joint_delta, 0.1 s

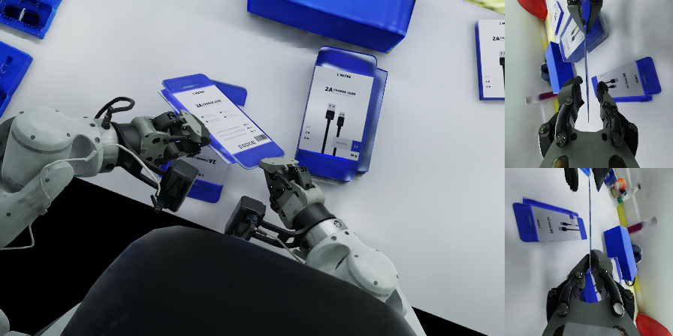R joints -90 -59 51 -119 -121 -24 13, 332 26 138, 55 73 -39, 70 -16 70, 2. L joints 105 -54 -87 -128 135 -49 16, 323 144 165, 45 -66 -60, -70 16 -70, 25. Camera 185 0 1037, 14 5 -99, 35 -94 0

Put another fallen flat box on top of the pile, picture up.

R500500500500500499500498 L511505487493495500503501
